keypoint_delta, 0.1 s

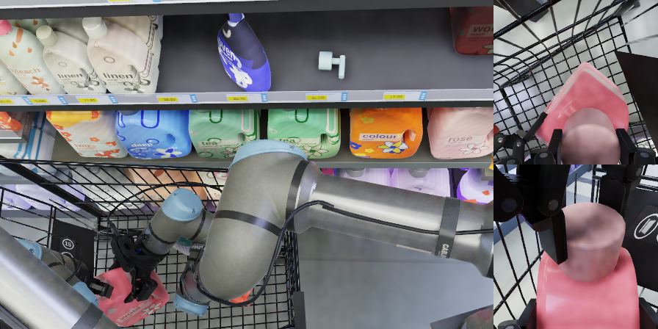R -448 1369 278, -64 63 -43, -51 5 86, 83. L -479 1307 260, 11 99 0, -94 10 33, 51. Camera 860, -10 92 39, 99 10 0

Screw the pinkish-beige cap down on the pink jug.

R500500500482502530519498469 L500500500532497489468504511
